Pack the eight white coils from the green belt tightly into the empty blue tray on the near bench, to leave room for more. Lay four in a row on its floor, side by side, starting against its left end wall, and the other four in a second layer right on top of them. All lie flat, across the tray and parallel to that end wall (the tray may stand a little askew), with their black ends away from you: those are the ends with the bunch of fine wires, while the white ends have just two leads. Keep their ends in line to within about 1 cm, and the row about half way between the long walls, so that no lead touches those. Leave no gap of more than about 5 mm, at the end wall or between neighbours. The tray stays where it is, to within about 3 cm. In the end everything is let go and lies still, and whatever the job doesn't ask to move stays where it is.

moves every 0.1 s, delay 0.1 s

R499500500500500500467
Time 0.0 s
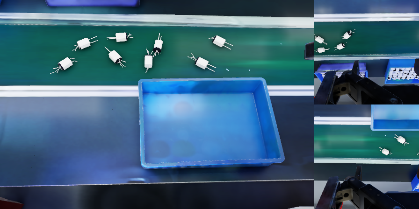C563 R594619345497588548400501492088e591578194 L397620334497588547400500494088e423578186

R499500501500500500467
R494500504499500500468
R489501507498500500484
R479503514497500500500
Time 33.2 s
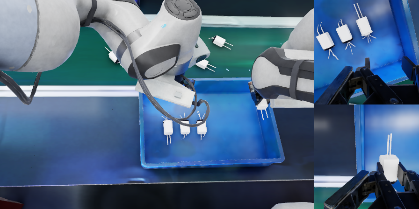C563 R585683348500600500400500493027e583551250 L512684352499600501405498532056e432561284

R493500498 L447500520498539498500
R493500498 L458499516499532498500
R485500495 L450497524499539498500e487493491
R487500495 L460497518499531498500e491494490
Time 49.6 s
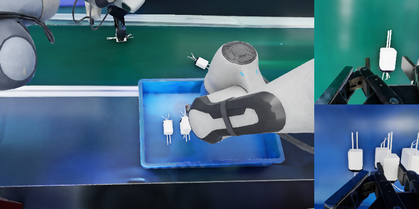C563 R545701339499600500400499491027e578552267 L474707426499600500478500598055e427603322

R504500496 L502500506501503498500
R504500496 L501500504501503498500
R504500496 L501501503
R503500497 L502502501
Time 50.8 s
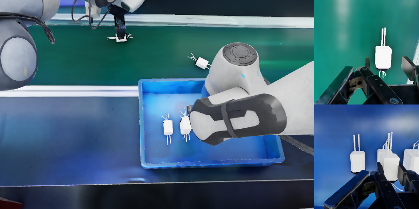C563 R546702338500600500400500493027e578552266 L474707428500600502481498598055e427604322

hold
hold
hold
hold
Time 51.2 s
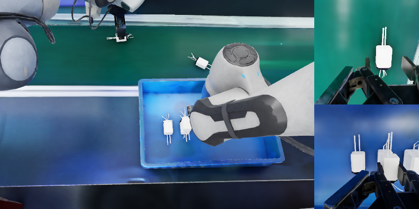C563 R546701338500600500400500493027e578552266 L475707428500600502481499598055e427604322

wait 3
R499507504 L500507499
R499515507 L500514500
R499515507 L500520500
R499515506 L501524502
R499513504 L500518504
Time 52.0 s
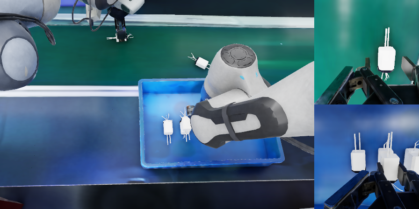C563 R546702338501600501400501493027e578552267 L475710427501600500481500598055e427605323

R499511504 L499511505
R499509504 L498504506
R498506504 L498499507
R498503504 L498498506
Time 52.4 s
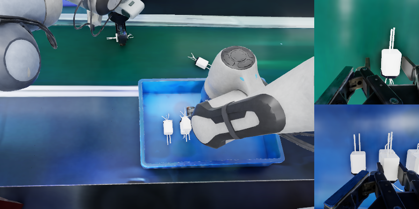C563 R546705339500600500400500493027e578552270 L475714426502600500481501598055e427607324

R499501503 L498499506
L498500504
R501498499 L498501503
R502498499501499500516 L498502502502500502460
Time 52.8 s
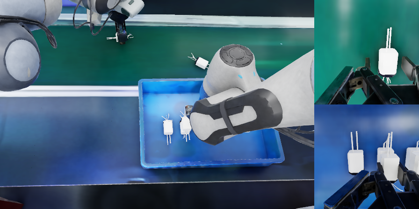C563 R545706340500600499400500493027e578553273 L475713427502600501481500598055e427607324

R502498499501499500516 L499502502501500502460
R502498498501499500516 L500501501501500502460
R502498498501499500510 L500501501501500501461
R502498498 L500493501501500501474
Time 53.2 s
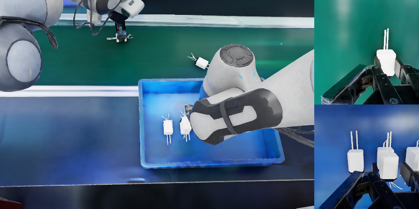C563 R545706340500600500400500494043e578553273 L475714428501600501481499598027e428608324

R502498498 L499485500500499500474
R502498497 L499465500500499500474
R501498497 L499446499
R501489498 L501431491499497500490
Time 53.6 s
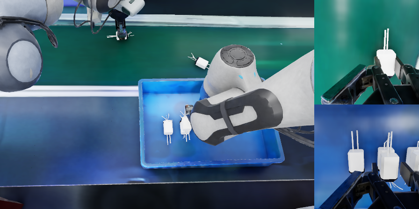C563 R546706340500600500400500493043e578553273 L475711429501600503482497598027e428606323

R500480499 L503422483498495500490
R500463499 L509430464497488499490
R500449496 L515442446496481499490
R507440501499499499500 L522465421496472498490
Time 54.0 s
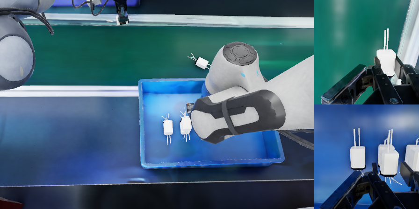C563 R546702341500600501400500492043e578552268 L477691429500600505476495597027e428597319

R512436507499496500500 L526483403495466499490
R530452526499489500513 L528493393496462499490
R544469541498482501513 L527497387497459499490
R550487558497476501512 L525497387497458499490
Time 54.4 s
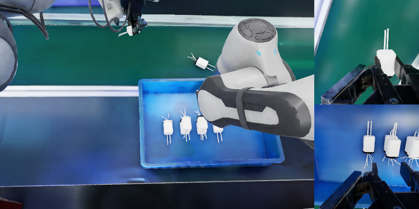C563 R552685345501600503401502484049e581551253 L490685409500600503447497585027e430582309

R552500570496472500500 L522496388498458500490
R539507578495469500500 L520495390498457500490e509450434
R524512582494468499500 L520494393499457500490
R504515584493467499500 L519494395499457500490
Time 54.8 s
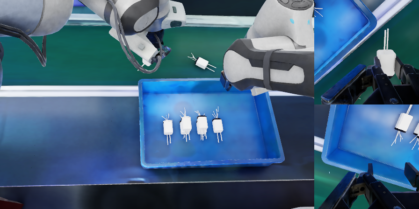C563 R567680363500600506410502456055e583551261 L503685380500600501417499556027e434569296

R489516585494467499500 L519494397499457500490
R471516584494468499500 L516495404499459499490
R458516583495468499500 L514496411500462499490
R452527570495473499500 L507502429500469499490
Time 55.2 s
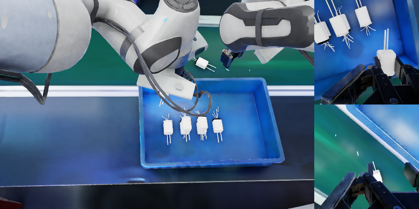C563 R564680385500600504430503429055e583555281 L516685353500600501402500519027e438562283

R452538559495478499500 L501508444499475500490
R466551539495486500500 L494521464499483500490
R480559525495492500500 L490532479499489499490
R492561515496497500500 L489540488499493499490
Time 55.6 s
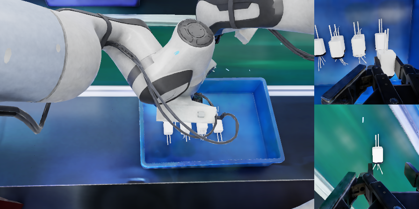C563 R551688399500600503447502415055e580563298 L521687338500600502400500498027e440560277

R497560512 L489546493499496500490
R498548510 L490540495499497501490
R499537509 L492532495499497501490
R498524508 L493518495
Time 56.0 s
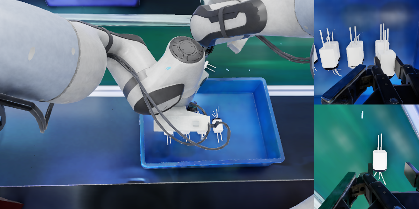C563 R550702400500600501449501414055e579569306 L519699337501600501400501495027e442562281

R498516508 L494508496
R498512507 L494501497
R498511507 L494499498
R498511506 L494499498
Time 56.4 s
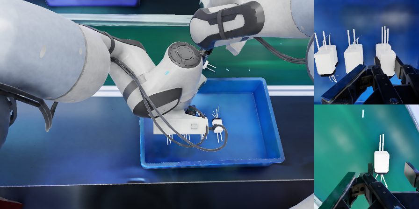C563 R550704401499600501449501414055e579570308 L519702336501600500400501495027e443564284

R498512506 L493499498
R498512505 L494499498
R499510504 L494499497
R499506503 L494499497
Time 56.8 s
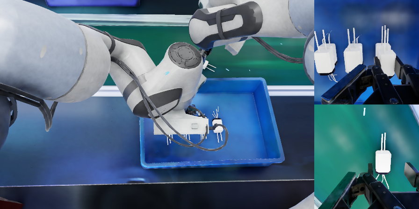C563 R550706402500600501450500413055e579571309 L519702337501600500400501493027e443564284

R500502501 L495498497
L495498498
R500496498 L497497498
R501496497 L498498499
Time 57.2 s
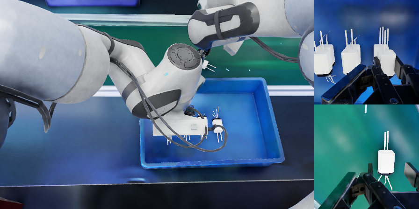C563 R549708403500600500449500414055e578573311 L518702336500600500400500493027e443564283

R501496496
R501497496
R502497496
R501497497
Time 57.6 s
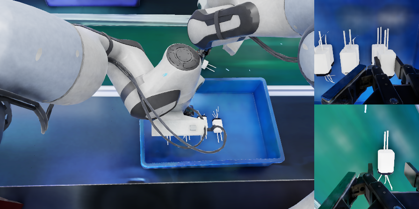C563 R549707403500600500449500414055e578573311 L517702336500600501400500493027e442563282

R501496497
R501497497
R501497498
R501499498
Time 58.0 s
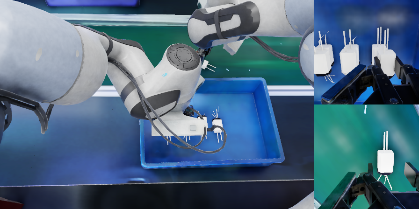C563 R550707403500600500449500414055e578573311 L517702336500600501400500493027e442563282

R501500497
R500501497
R500501498
hold
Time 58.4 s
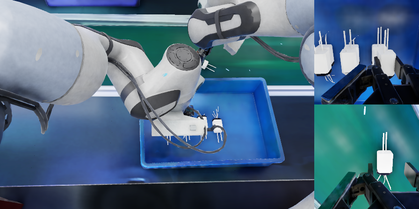C563 R550707402500600500449500414055e578572310 L518702336500600501400500493027e442563282

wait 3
R500507502
R499514503500499500500
R499521504
R498527507
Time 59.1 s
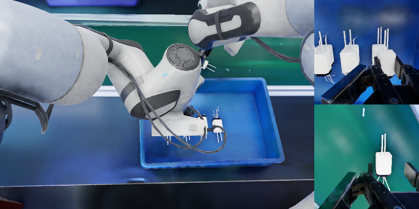C563 R550707401500600499449499414055e578573311 L518702336500600501400500493027e442563282

R497525508
R497521509
R497515509
R497510510
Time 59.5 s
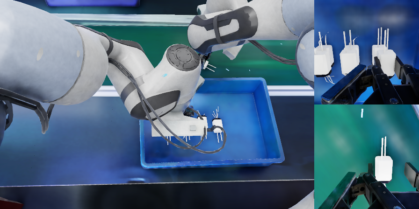C563 R550711401501600499449499414055e578574312 L518702336500600501400500493027e442563282

R497508510
R497508510
R497508510
R498508508
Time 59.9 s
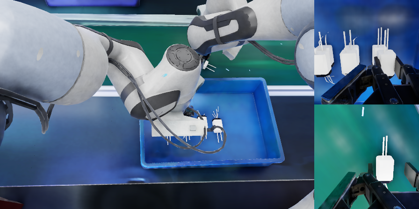C563 R550712402500600499450500414055e578575313 L518702336500600501400500493027e442563282

R498506506500499500460
R499503503500499500460
R500500501500499500460
R500498499500500500462
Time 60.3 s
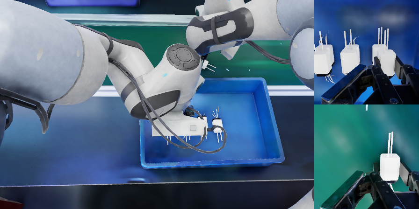C563 R549714404500600499450500413033e578577315 L518702336500600501400500493027e442563282

R501489498500500500473
R501482498500500500473
R501462497500500500473
R501444495
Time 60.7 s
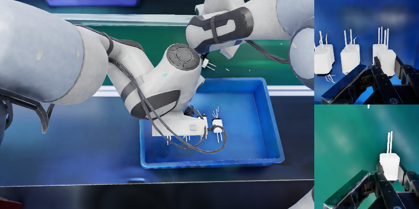C563 R549713405500600500450500413027e578576314 L518702336500600501400500493027e442563282

R506428484499503500490
R509419474498507501490
R519425451498517501490
R529436431498525502490
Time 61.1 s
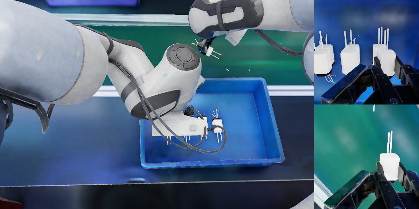C563 R551696406501600502447503415027e579570307 L518702336500600501400500493027e442563282

R539459412498532502490
R545476402498536502490
R547488398498539502490
R546494400500539503490
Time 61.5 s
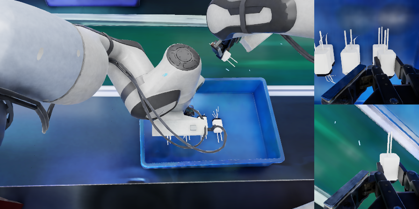C563 R562684389502600500424502435027e582558289 L518702336500600501400500493027e442563282

R545495403501539503490
R544495405502539503490
R538493414502536502490
R532493424502532502490
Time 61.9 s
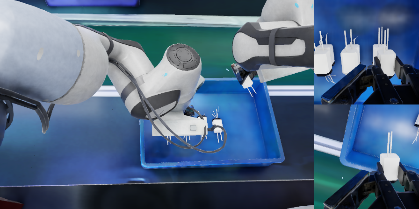C563 R578685365502600498405502469027e585552270 L518702336500600501400500493027e442563282

R519493445503522502490
R509493463503514502490
R502495478503508503490
R498496486502505503490
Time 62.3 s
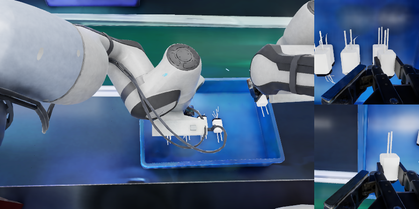C563 R585684351502600499401502490027e586550255 L518702336500600501400500493027e442563282

R498498490501503503490
R498498491501503502490
R498498491501502502490
R498498491501502502490
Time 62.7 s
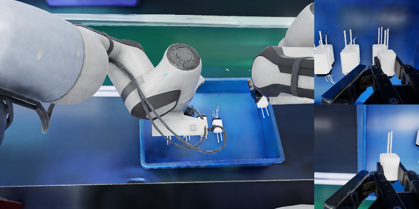C563 R585683350502600499400502491027e586550254 L518702336500600501400500493027e442563282

R499497492
R500497493
R500497495
R499497498
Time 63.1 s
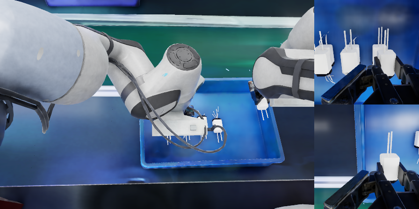C563 R585683349500600499400500494027e585550252 L518702336500600501400500493027e442563282

hold
hold
R500501501
R501502501
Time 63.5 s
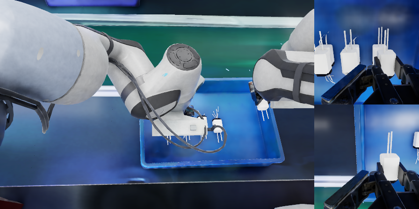C563 R585682348500600500400500493027e585551249 L518702336500600501400500493027e442563282

R501502501
R500502501
R500502501
R499502501
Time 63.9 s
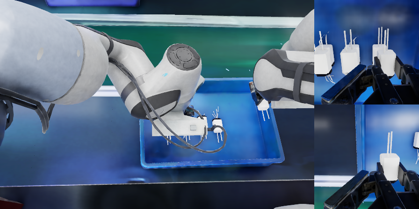C563 R585682348500600500400500493027e585551250 L518702336500600501400500493027e442563282

R499502501
R499502501
R500502501
R499502501
R500502501
R500502501
R500501502
R500500502
R500499503
R500499503
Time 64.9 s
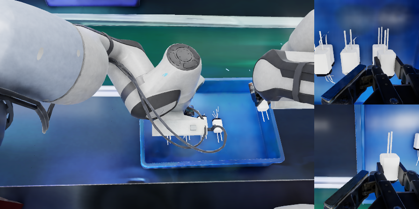C563 R585683348500600500400500493027e585551250 L518702336500600501400500493027e442563282

R500499502
hold
hold
hold
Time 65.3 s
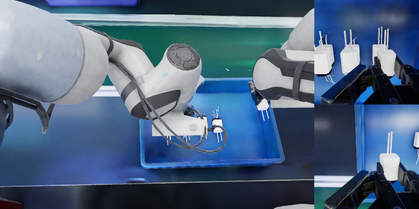C563 R585683348500600500400500493027e585551251 L518702336500600501400500493027e442563283

hold
L502505501
L505510503
L505510503
L504509503
L503507503
L502504503
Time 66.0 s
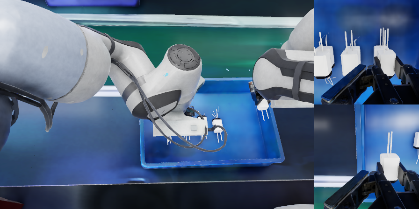C563 R585683348500600500400500493027e585551251 L518704336500600499400500492027e443564284

L502502504
L502502504
L502502503
L501502502
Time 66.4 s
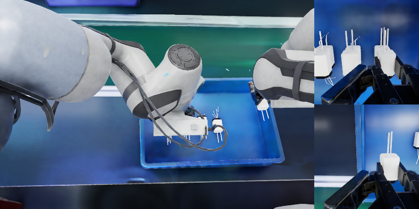C563 R585683348500600500400500493027e585551251 L519704336500600499400500492027e443565284

L501502501
hold
L500501501501500500516
L500500501501500500516
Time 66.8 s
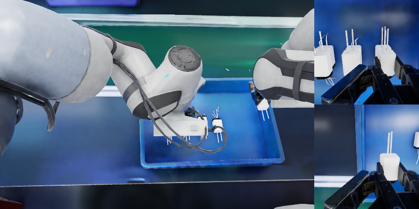C563 R585683348500600500400500493027e585551251 L519705336500600500400500493027e444565285

L500500500501499500516
L500500500500499500511
L499491499
L499483499
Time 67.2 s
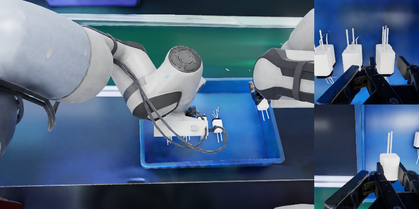C563 R585683348500600500400500493027e585551251 L519705337500600501400500493043e444565284

L499465499
L497449498
R492500498 L487438497
R484500495 L476434498
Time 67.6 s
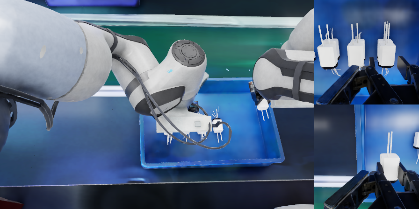C563 R585683348500600500400500493027e585551251 L520698338500600502400500492043e442563282

R466500489 L451450502
R451500483 L430468505
R441503478 L414486506497502500500
R438504474 L406496506497501500500
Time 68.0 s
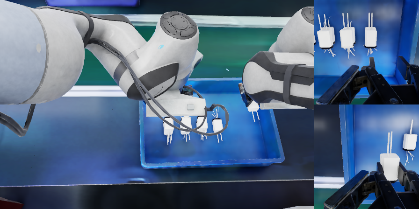C563 R575684346499600499400499491027e585551250 L510684342500600503400500492043e436557272

R451514477502502499490 L405498507
R466524482503503499490 L408497507
R484534488502503499490 L415496505
R495543492501503499490 L421495504
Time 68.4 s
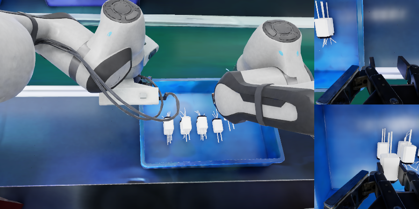C563 R560688340500600500400500490027e583551251 L483684347498600500400499492043e429553265

R499542496 L443495499
R500539499 L462496495
R501527500 L482496492
R502515501 L493497490
